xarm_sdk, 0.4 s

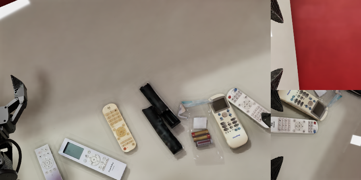R 270 -430 71, 33 18 -93, 48 -88 0, 95. L 589 229 174, 95 -15 -27, -15 -99 1, 95. Camera 154 16 1181, 25 -10 -96, -38 -92 0
right.set_servo_cartesian([269.7, -429.9, 71.4, -179.9, -22.0, 28.9])
right.set_gripper_position(850)
left.set_servo_cartesian([589.3, 228.7, 173.8, 178.4, -74.3, -7.2])
left.set_gripper_position(850)

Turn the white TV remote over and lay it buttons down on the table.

right.set_servo_cartesian([268.9, -420.7, 65.6, -180.1, -22.0, 28.5])
right.set_gripper_position(499)
